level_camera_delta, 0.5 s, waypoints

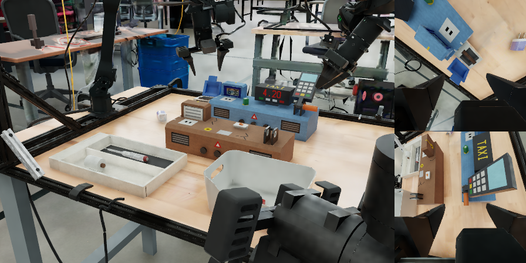R 340 265 963, -54 84 7, 52 27 81, 79. L 30 276 1204, 11 99 10, -97 13 -21, 79. Camera 426, 0 38 92, 100 1 0

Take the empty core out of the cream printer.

R500500500500500500501 L491512481492427493501
